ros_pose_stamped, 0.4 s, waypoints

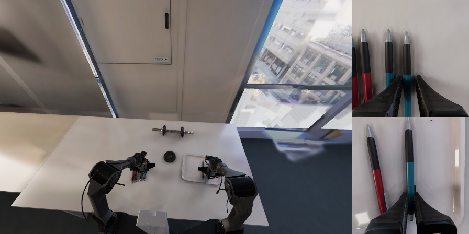R 294 -256 17, 15 -3 -99, -17 -99 1, 9. L 298 194 13, 18 5 -98, 23 -97 -1, 21. Camera -100 -42 952, 71 4 -71, 6 -100 1
right_pose: {position: {x: 0.2938, y: -0.2560, z: 0.0170}, orientation: {x: 0.994, y: -0.082, z: 0.074, w: 0.011}}
right_gripper: {position: 0.0089}
left_pose: {position: {x: 0.2985, y: 0.1942, z: 0.0131}, orientation: {x: -0.989, y: -0.116, z: -0.091, w: 0.016}}
left_gripper: {position: 0.0212}

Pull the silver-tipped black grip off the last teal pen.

right_pose: {position: {x: 0.2877, y: -0.2483, z: 0.0452}, orientation: {x: 0.992, y: -0.101, z: 0.074, w: -0.008}}
right_gripper: {position: 0.0000}
left_pose: {position: {x: 0.2981, y: 0.1838, z: 0.0454}, orientation: {x: -0.992, y: -0.091, z: -0.089, w: 0.004}}
left_gripper: {position: 0.0305}
